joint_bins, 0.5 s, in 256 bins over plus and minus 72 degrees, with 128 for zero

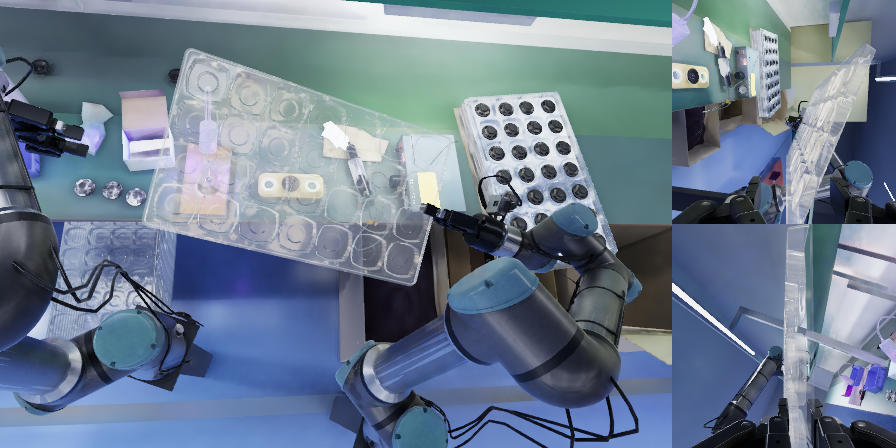R joints 57 -70 102 -10 -40 52, 422 -175 341, -8 97 24, 33 26 -91, 19. L joints 136 -86 90 -27 -144 -109, 278 472 421, 20 -95 -23, 5 -22 97, 60. Camera -2 20 1180, 36 -3 -93, 30 -94 14

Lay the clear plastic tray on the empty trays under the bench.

138 129 135 124 136 138 1 128 128 128 128 128 128 173
